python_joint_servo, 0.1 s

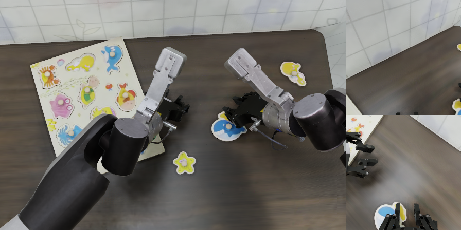R joints 39 47 -57 -94 55 46 2, 491 -135 43, 45 40 -79, 66 -75 -1, 25. L joints -34 19 53 -86 -52 47 21, 521 -4 44, 60 -36 -71, -53 -85 -1, 25. Camera 163 23 978, 32 -3 -95, -8 -100 0
right.servo_j([0.677, 0.828, -0.990, -1.645, 0.968, 0.802, 0.034])
right.gripper.move(0.025)
left.servo_j([-0.593, 0.337, 0.925, -1.494, -0.901, 0.815, 0.369])
left.gripper.move(0.025)

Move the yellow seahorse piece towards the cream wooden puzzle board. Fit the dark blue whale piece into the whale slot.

right.servo_j([0.790, 0.900, -1.066, -1.504, 0.840, 0.693, 0.332])
left.servo_j([-0.519, 0.238, 0.906, -1.550, -0.917, 0.838, 0.538])
